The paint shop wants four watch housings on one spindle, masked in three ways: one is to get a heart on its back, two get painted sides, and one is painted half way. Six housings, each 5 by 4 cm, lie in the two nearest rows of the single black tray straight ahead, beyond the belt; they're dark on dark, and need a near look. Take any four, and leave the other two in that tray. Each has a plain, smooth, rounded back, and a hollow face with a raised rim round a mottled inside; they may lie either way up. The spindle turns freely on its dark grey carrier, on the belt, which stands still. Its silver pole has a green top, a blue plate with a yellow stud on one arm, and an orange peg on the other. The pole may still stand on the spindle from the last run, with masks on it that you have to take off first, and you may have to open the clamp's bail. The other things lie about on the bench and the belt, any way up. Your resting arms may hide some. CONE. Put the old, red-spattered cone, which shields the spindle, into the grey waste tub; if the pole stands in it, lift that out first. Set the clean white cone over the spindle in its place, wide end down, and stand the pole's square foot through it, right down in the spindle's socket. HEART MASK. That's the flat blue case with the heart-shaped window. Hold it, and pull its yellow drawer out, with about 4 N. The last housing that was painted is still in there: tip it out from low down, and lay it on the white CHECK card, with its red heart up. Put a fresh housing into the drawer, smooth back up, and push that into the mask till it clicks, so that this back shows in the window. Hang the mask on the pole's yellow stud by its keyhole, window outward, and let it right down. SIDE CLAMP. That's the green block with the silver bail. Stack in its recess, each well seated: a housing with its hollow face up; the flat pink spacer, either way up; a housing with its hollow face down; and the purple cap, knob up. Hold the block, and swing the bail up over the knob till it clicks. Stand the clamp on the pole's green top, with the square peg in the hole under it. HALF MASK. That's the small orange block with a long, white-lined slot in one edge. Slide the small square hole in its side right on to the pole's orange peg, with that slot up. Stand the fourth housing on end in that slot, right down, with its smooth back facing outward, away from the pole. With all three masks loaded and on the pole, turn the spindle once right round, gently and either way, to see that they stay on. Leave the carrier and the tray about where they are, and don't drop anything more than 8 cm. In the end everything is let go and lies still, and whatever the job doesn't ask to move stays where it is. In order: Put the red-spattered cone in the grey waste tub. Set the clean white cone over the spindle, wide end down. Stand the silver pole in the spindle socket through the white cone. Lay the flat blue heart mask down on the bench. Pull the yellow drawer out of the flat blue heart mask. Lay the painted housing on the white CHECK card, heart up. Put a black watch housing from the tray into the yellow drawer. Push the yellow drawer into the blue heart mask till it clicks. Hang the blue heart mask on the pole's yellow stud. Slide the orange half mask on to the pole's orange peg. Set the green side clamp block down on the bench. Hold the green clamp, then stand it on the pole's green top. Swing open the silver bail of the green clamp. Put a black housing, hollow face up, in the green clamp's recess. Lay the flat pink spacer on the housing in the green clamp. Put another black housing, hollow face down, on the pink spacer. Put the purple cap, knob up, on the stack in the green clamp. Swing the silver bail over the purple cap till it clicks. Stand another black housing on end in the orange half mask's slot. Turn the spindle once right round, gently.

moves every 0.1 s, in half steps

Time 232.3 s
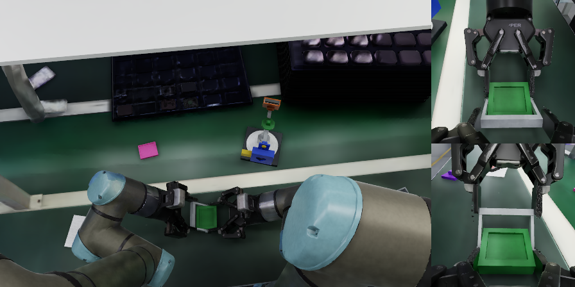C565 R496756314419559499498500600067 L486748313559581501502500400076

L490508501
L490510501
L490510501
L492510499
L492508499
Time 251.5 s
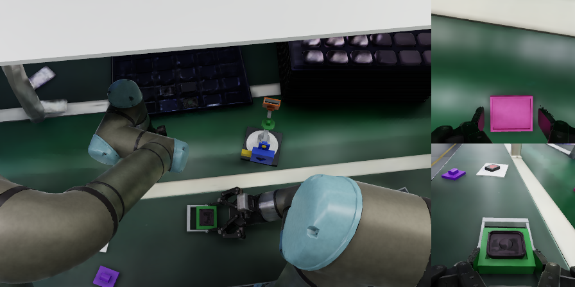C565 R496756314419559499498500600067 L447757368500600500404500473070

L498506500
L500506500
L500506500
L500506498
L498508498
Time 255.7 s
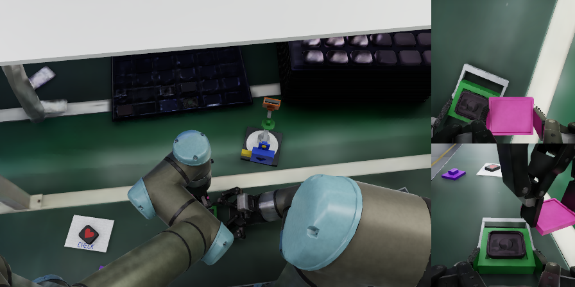C565 R496756314419559499498500600067 L489745325500600500465500594056

L534504426500564500490
L526504441502554500490
L518504456502540500490
L508502473500524500490
L504500488500510500490
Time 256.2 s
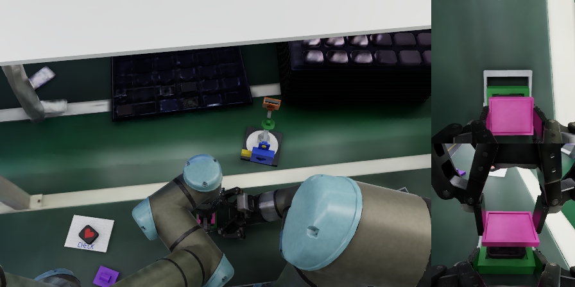C565 R496756314419559499498500600067 L493746314500600500498500600056

L501500496
hold
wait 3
L500506500
L500510500
L500512500
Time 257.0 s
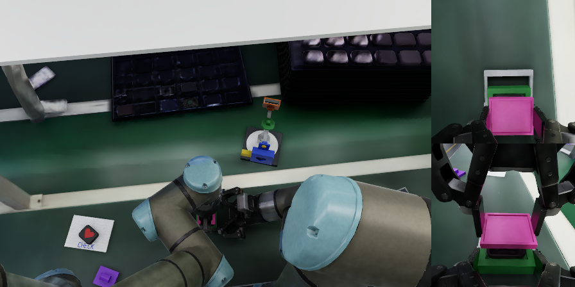C565 R496756314419559499498500600067 L494746313500600501499499600056

L498512498
L498512500
L498512500
L500510500498498500490
L500510500
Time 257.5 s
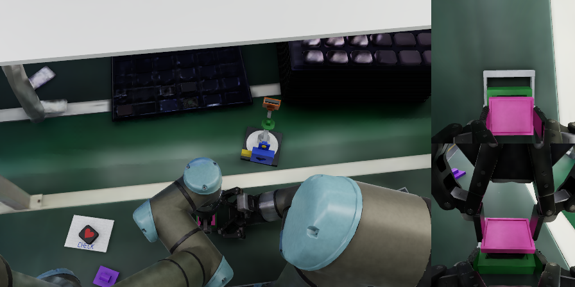C565 R496756314419559499498500600067 L494749313500600500498500600056

L500508500
L500506500
L498506500
L498508500
L500508500
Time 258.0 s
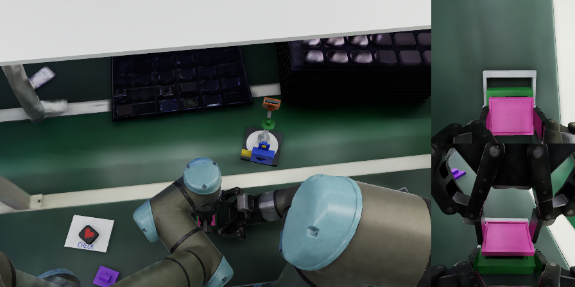C565 R496756314419559499498500600067 L494750313500600500498500600056

L500508500
L498508498
L498508498
L498508498
L500508500
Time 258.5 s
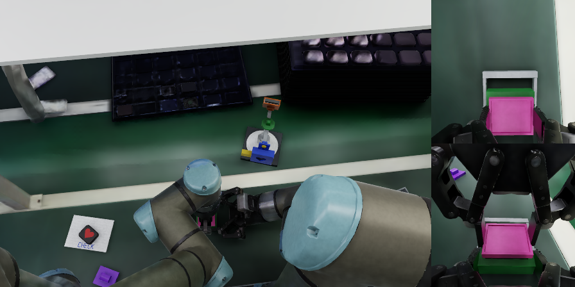C565 R496756314419559499498500600067 L493751313500600500498500600056

L500506500
L500504500
hold
hold
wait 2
L500500500500500498514
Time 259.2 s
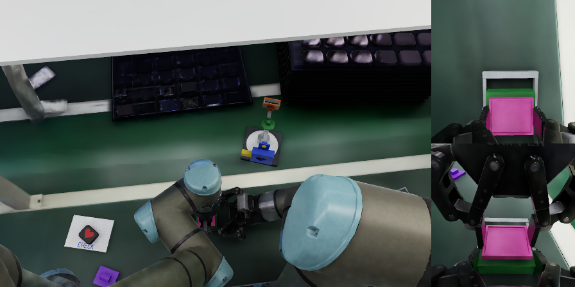C565 R496756314419559499498500600067 L494752313500600500498500600056

L500500500500500498510
L500500500500500500510
hold
L500454500
L500410500
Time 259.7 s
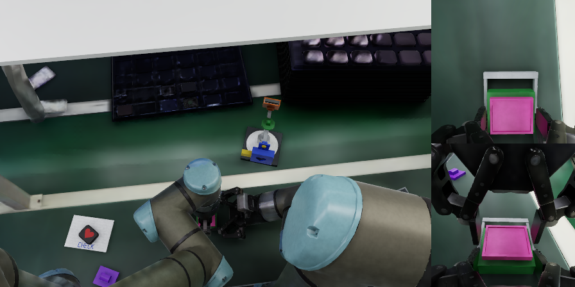C565 R496756314419559499498500600067 L493748313500600500498500600066

L502420500
L500466500
hold
hold
L499498510500494500500
L497494538500480500500
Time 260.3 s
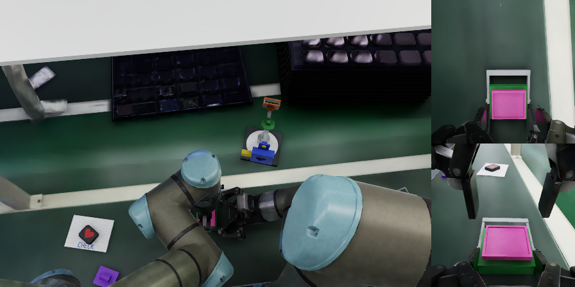C565 R496756314419559499498500600067 L493740314500600500495500600066

L492490580500460500500
L482486621500442500500
L463486657500426500500
L440490684500412500500
L409498702500402500500
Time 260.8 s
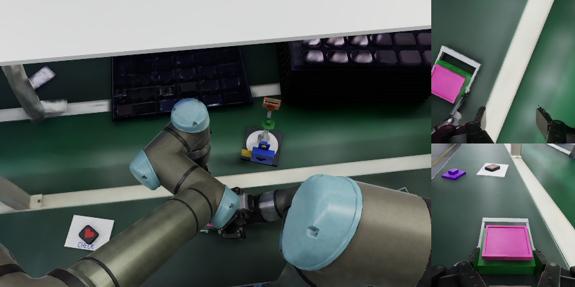C565 R496756314419559499498500600067 L486738346500600500445500584066

L378506710500398500500
L348512706500398500500
L324520691500398500500
L313526667500404500500
L313530639500414500500
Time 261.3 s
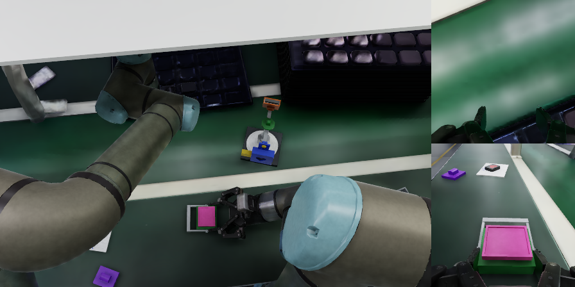C565 R496756314419559499498500600067 L449741390500600501402500520066

L329530607500428500500
L361526573498446500500
L412518543498466500500
L461508519500486500500
L491502505
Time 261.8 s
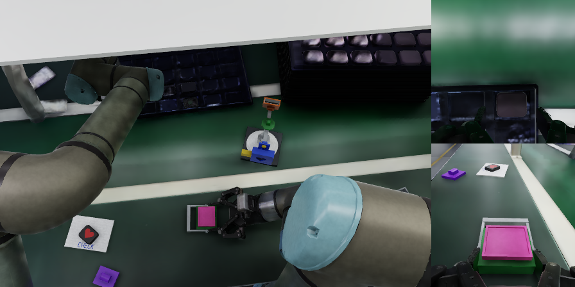C565 R496756314419559499498500600067 L426745403500600500401500487066

hold
hold
hold
L498506498500500500495
L498512498500498500495
L496518498500498500495
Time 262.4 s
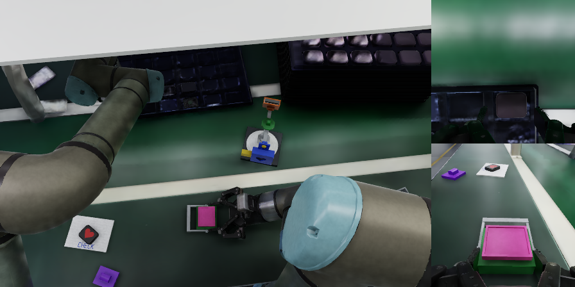C565 R496756314419559499498500600067 L426746402500600501401500487061

L496518498
L496518498
L498516498
L498516500
L500514500
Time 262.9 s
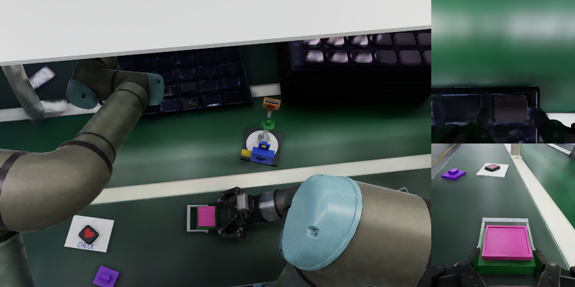C565 R496756314419559499498500600067 L426749402500600501401500487061

L500512500
L500512498
L500512498
L500512498
L500510500
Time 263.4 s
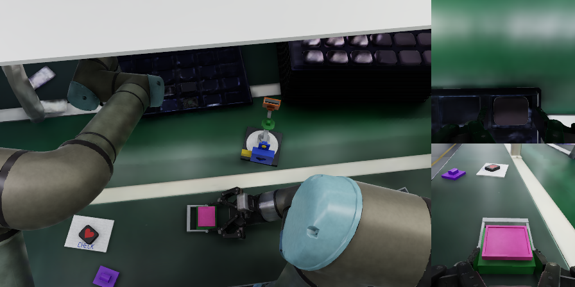C565 R496756314419559499498500600067 L425751402500600501401500487061

L500510500
L500510500
L500508500
L500508500
L500510500
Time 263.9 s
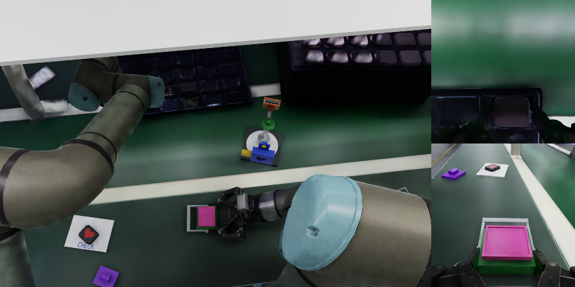C565 R496756314419559499498500600067 L425752402500600501401500487061

L500510498
L498510498
L498508498
L500508500
L500508500
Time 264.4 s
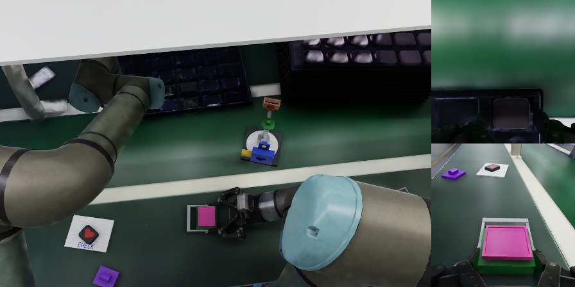C565 R496756314419559499498500600067 L425753402500600501401500487061

L500506500
L500504500
hold
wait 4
L500500500500498500480
L500500500500498500480
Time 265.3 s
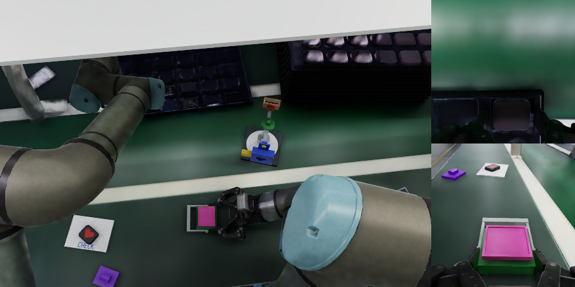C565 R496756314419559499498500600067 L425754402500600501401500486054

L500500500500500500480
L500500500500500500493
L500500500500500500493
L500500500500500500493
L500470500
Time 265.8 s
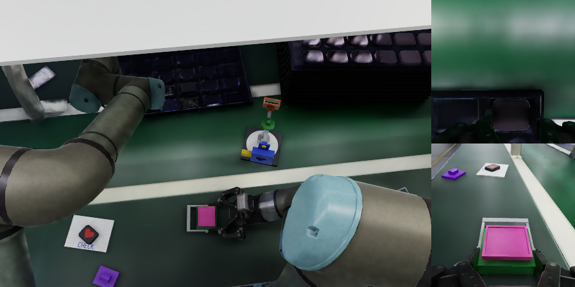C565 R496756314419559499498500600067 L425754402500600500401500486047

L500440500
L500414500
L500412500
L500444500
L500474500
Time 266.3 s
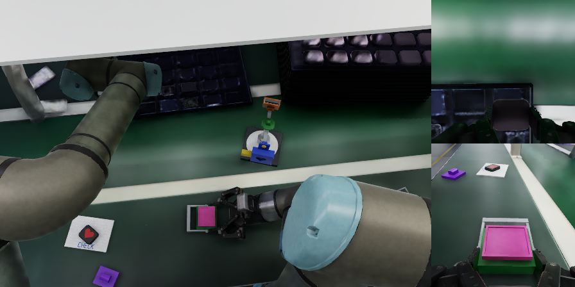C565 R496756314419559499498500600067 L425739402500600500401500486047

hold
hold
L513496494500504500490
L549494478500518500490
L601490451500538500490
L648488418500560500490
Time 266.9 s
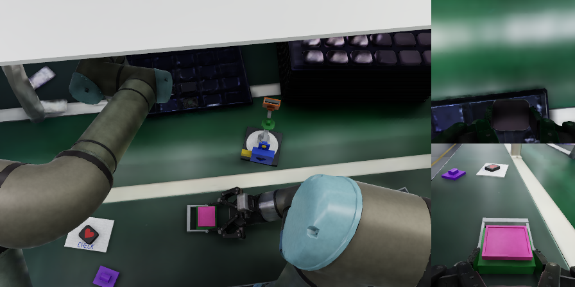C565 R496756314419559499498500600067 L437738396500600500400500502047

L676488386500576500490
L688492355500588500490
L686496327500598500490
L671502304500604500490
L646508293500604500490
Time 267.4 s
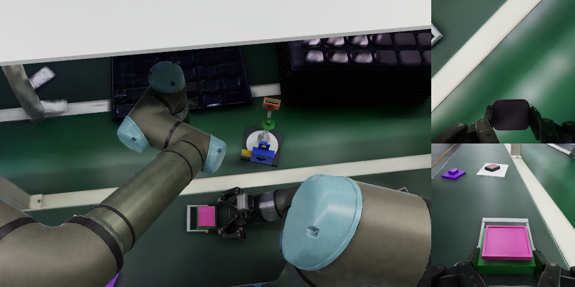C565 R496756314419559499498500600067 L477738360500600500427500568047

L616514291500602500490
L584518301500596500490
L555522322500586500490
L531522353500572500490
L516518389500554500490
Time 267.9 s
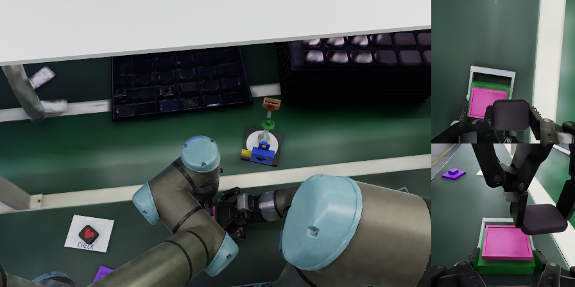C565 R496756314419559499498500600067 L493742319500600500487500599047

L507512430500534500490
L502506470500514500490
L499502492
hold
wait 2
L500506500498500498490
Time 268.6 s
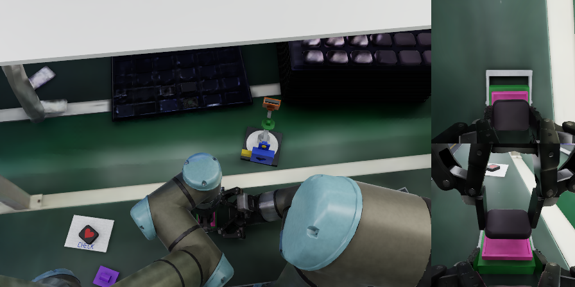C565 R496756314419559499498500600067 L493743313500600500497500600047

L500510500494500497490
L500514500495500495490
L502514500495500495490
L502512500497500496490
L500512498494502497490
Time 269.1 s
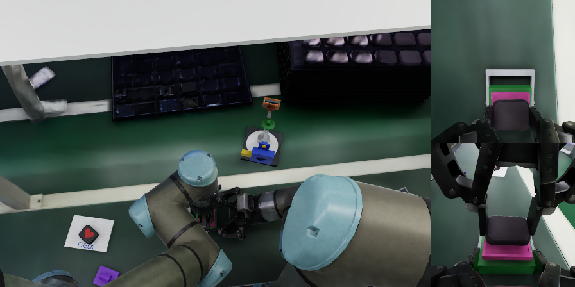C565 R496756314419559499498500600067 L494746313503600497498503600047

L500510498
L500510500496500498490
L502508500
L500508500496500498490
L500508498
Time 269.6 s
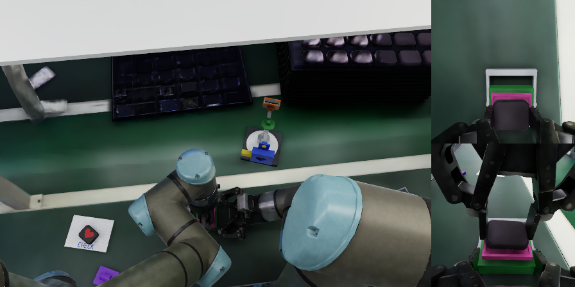C565 R496756314419559499498500600067 L494748313505600494498506600048

L500508500496500498490
L502506500
L500506500
L500502502
hold
